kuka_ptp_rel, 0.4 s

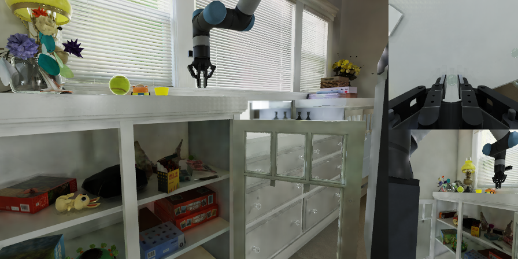R joints -212 -54 87 -123 -90 8, 647 -243 447, -1 1 -100, -64 -77 0, 18. Camera 120 539 349, 59 -80 -11, -81 -59 -2

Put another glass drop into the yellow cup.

PTP_REL {A1 8.12, A2 1.57, A3 -2.84, A4 1.24, A5 0.04, A6 8.12}
GRIP(0.0)
